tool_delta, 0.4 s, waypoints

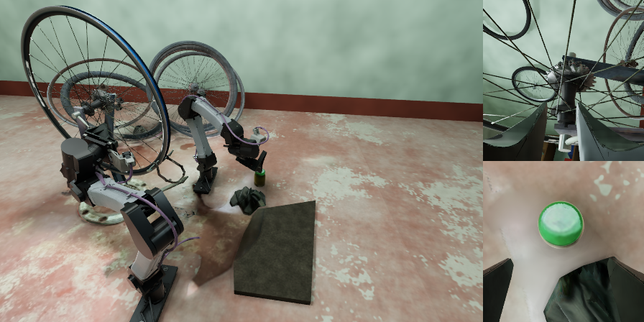R 61 685 1027, 58 64 52, 67 0 -75, 86. L -431 364 751, 28 -16 95, -22 95 22, 26. Camera 817, 0 54 84, 100 0 0

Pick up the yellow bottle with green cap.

R505495504503505499501 L500500500499500501501
